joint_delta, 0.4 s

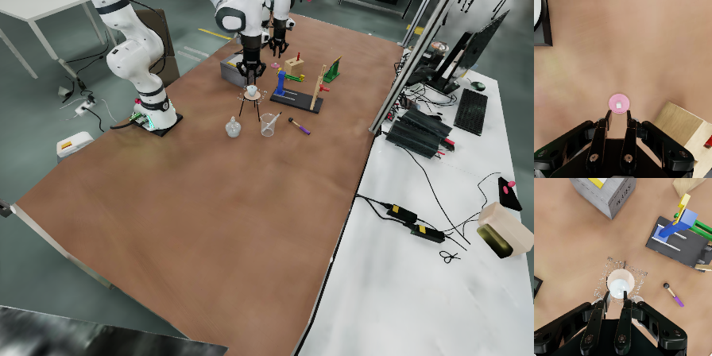R joints 4 -12 35 -143 8 134 -89, 352 -237 208, 0 1 -100, 85 53 0, 30. L joints -14 -8 -34 -166 -13 159 -126, 248 291 77, 0 0 -100, 100 4 0, 33. Camera 860 -1147 876, -22 54 -81, 89 46 7

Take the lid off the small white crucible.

R496536509494476539522499 L500496500499500497501501
